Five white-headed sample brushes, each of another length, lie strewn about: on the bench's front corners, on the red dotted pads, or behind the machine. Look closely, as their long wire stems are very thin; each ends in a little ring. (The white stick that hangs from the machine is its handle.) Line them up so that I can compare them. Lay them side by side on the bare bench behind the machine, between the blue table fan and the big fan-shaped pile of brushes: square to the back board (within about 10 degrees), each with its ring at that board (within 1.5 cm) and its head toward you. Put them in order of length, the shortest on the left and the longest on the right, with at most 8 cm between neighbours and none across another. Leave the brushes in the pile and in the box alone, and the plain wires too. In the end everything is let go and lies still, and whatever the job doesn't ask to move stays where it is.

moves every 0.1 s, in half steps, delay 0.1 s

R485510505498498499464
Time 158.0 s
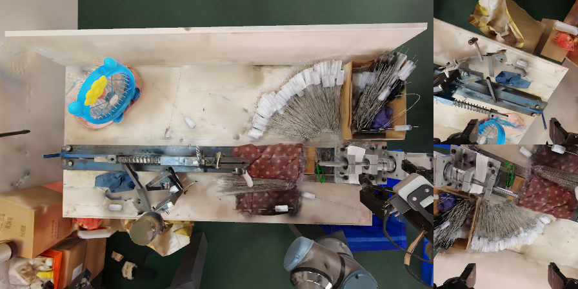C593 R581640237486588546405501469087 L408644174486590542406501466087

R470520510496496499464
R434546521493494497464
R402568531489490496490
R366590540487486495476
R343606546483484493491
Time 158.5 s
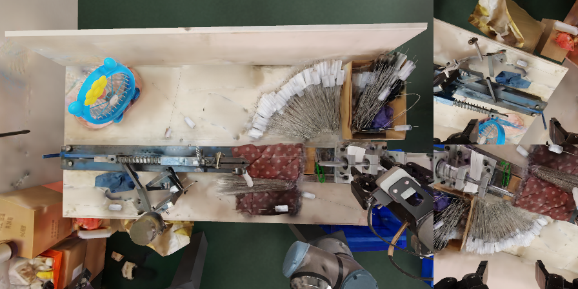C593 R574645239486589543406501466056 L408644174486590542406501466087

R325616552483482493500
R314624554481482493500
R309628554480480492500
R307630556480480490500
R305628555480480490500
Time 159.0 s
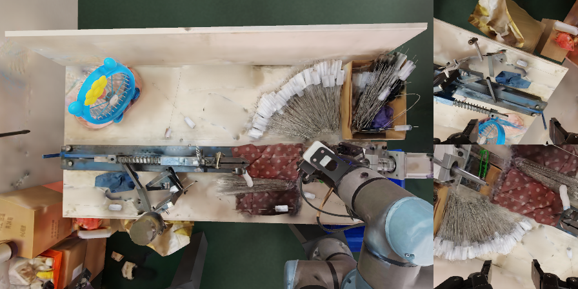C593 R546664248485594532410500457052 L408644174486590542406501466087

R304628557481480488500
R306628557481480488500
R306630557481480488500
R308632556481480488500
R308634556481482488500
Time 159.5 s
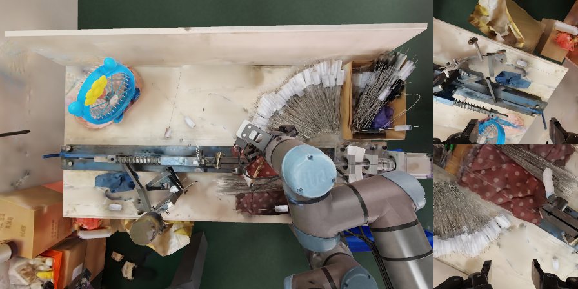C593 R520681256488597521414501448052 L408644174486590542406501466087

R309636554481482488500
R309636554480482486500
R310636553480480486500
R311638549479480483500
R315644544479480483500
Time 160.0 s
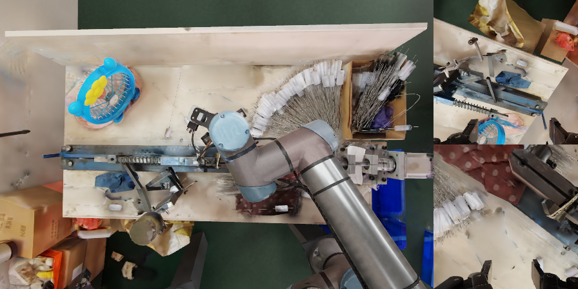C593 R492701265493599510420500440052 L408644174486590542406501466087

R321650542479480483500
R350658532482484485500
R379664524484486487500
R418646513488490491500
R448624506494494493500
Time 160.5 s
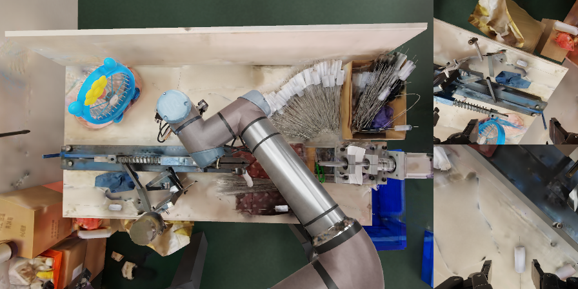C593 R468724271500600500426500433052 L408644174486590542406501466087

R471586502497496497500
R484552502
R491528501
R496514500
R497506501
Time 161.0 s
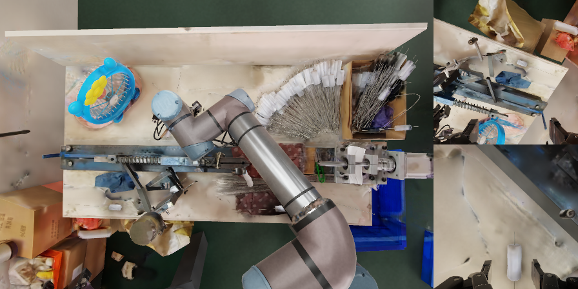C593 R463736271503600497427500432052 L408644174486590542406501466087

R497504501
hold
hold
hold
hold
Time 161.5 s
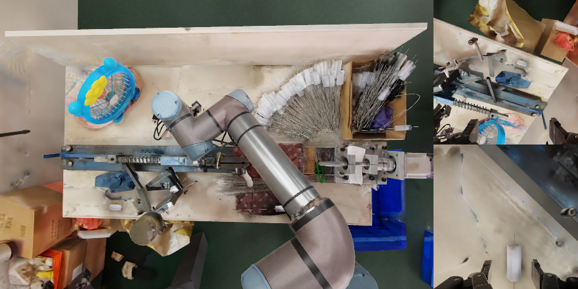C593 R463737271503600497427500431052 L408644174486590542406501466087

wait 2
R497518497
R494538493498502499500
R494550493
R497558492
R498546493498502499460
R500532494500502500460
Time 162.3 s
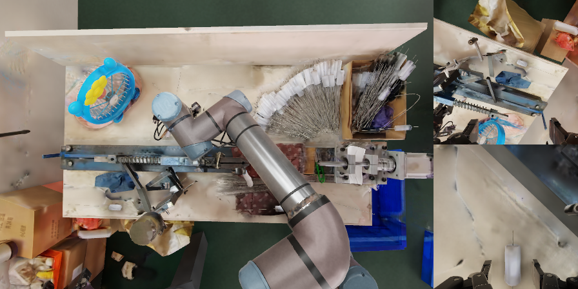C593 R462742271503600497427500432052 L408644174486590542406501466087

R502520494500502500460
R501512496
R501508496500500500460
R502506494498500499474
R504502495498500499484
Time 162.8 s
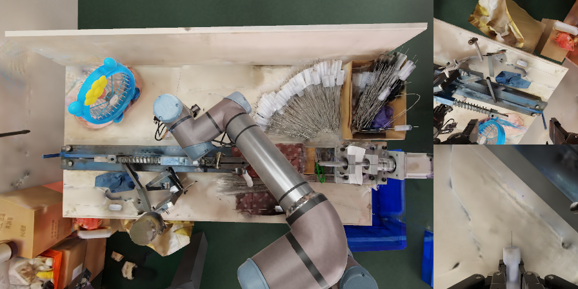C593 R462744271502600498426500432016 L408644174486590542406501466087

R504502495498500499484
R504502495498500499484
R504502495
R504502495
R504502495
R504502495
R504502495
R504502495
R504482495
R504462495
R508418497498508499490
R511376500500516500490
R526370499502540501490
R541378494502560501490
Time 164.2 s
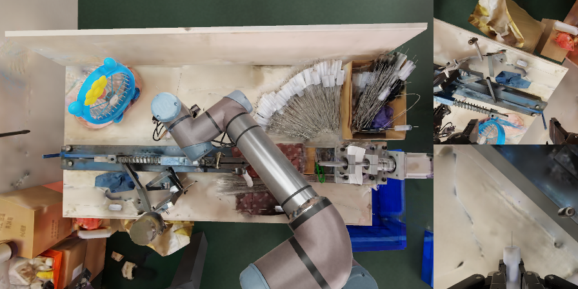C593 R463735270503600497424500435016 L408644174486590542406501466087

R559416491502586501490
R574450486502606501490
R575496490500606500490
R572528496502602501490
R555550502502578501490
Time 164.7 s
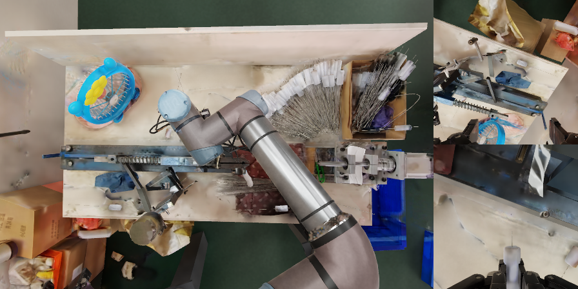C593 R471726269502600497404501472016 L408644174486590542406501466087

R540562503502554501490
R525548503500532500490
R514532503500516500490
R508522501500508500490
R504512500
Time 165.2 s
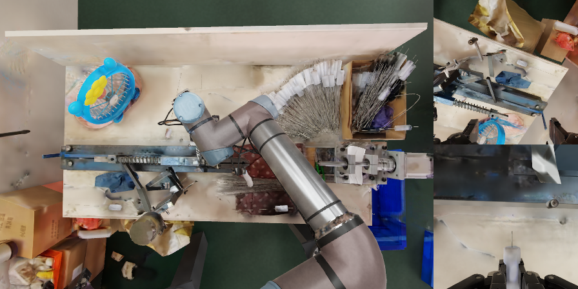C593 R476733269500600497400500499016 L408644174486590542406501466087

R504506501
R504504501
R504502501
hold
hold
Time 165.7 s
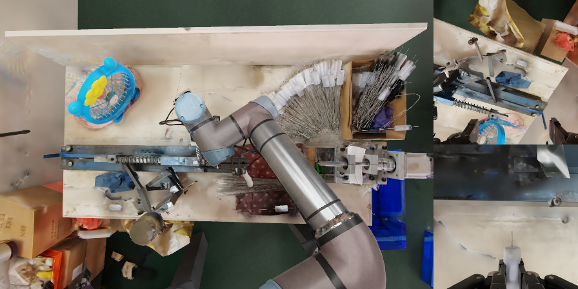C593 R477734269500600497400500500016 L408644174486590542406501466087

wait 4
R499510508
R500522517
R500540522
R499552525
R498552521
R498548516
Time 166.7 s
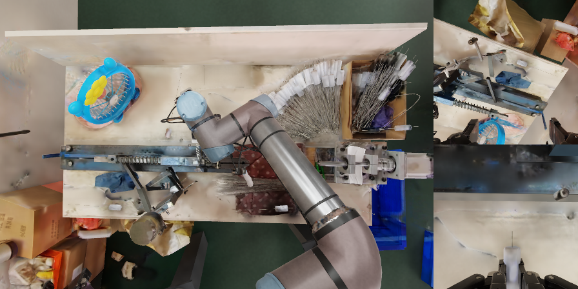C593 R477738271500600497400500500016 L408644174486590542406501466087

R498536510500500500520
R500524506500500500520
R500514504500500500520
R499506504500500500520
R499504502500500500516
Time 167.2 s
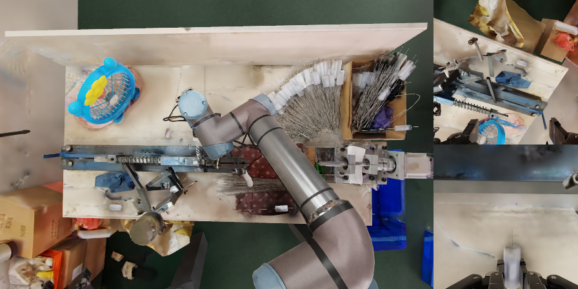C593 R477743272500600497400500500027 L408644174486590542406501466087

hold
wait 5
R500476500
R498454499
R487416495499502502516
R473382492499504502516
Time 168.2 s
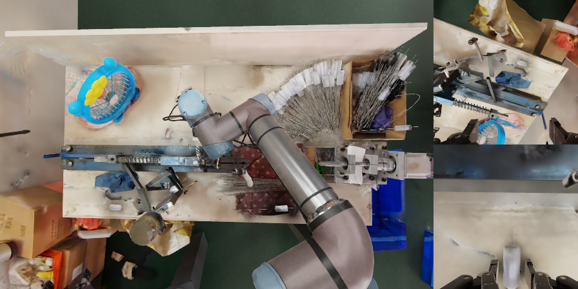C593 R477742273501600497400501500036 L408644174486590542406501466087

R442388479500510504516
R412402466500514506516
R370436449501522509505
R334466435501528509500
R327498432501528509500
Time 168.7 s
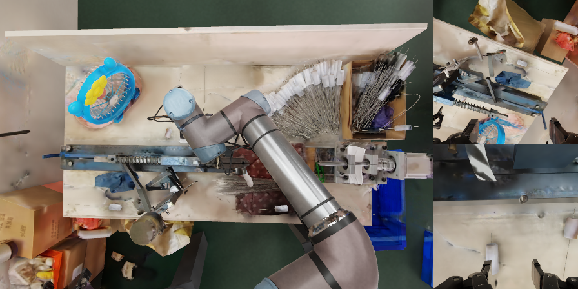C593 R467728270498600497400498506052 L408644174486590542406501466087

R333526433499528508500
R370544447500522506500
R406556461500516506500
R441548475500510504500
R465534484
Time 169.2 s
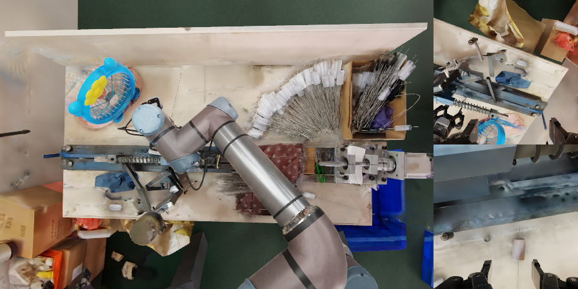C593 R445731262494600498402494519052 L408644174486590542406501466087

R482520491
R490510494
R495506496
R497504497
R497502497
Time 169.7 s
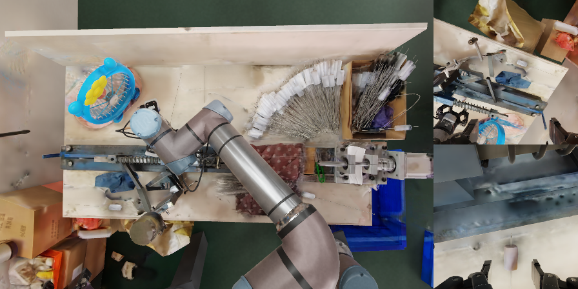C593 R442734260492600498402493521052 L408644174486590542406501466087

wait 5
R501520498
R500540496
R500552496
R498560495
R499546497498498499460
